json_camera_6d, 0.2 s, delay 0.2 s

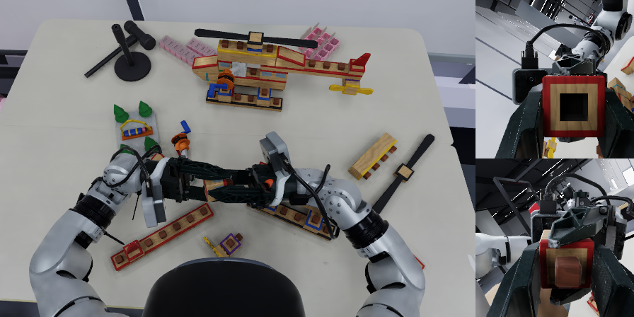R -37 41 496, -95 -4 -31, -24 -53 81, 31. L -20 41 498, 96 12 -24, 3 83 55, 31. Camera 700, 0 -42 -91
{"right": {"position": [-0.037, 0.041, 0.496], "rotation": [0.199, -0.846, -0.495, -0.242, -0.532, 0.811], "gripper": 0.031}, "left": {"position": [-0.020, 0.041, 0.498], "rotation": [-0.263, 0.542, -0.798, 0.035, 0.832, 0.554], "gripper": 0.031}}

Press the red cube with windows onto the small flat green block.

{"right": {"position": [-0.037, 0.042, 0.496], "rotation": [0.199, -0.846, -0.495, -0.242, -0.532, 0.811], "gripper": 0.000}, "left": {"position": [-0.020, 0.040, 0.499], "rotation": [-0.263, 0.543, -0.798, 0.032, 0.831, 0.555], "gripper": 0.049}}
